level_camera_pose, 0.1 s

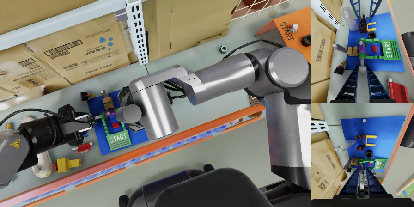R -94 740 116, -31 94 11, 30 21 -93, 19. L -205 800 100, 55 76 35, 32 20 -93, 20. Camera 846, 0 98 19, 100 0 0
R477685279469594511530521407019 L449700275555576535532520407020

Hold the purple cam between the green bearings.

R477685279469594512530521407019 L451700276556575535531520407000
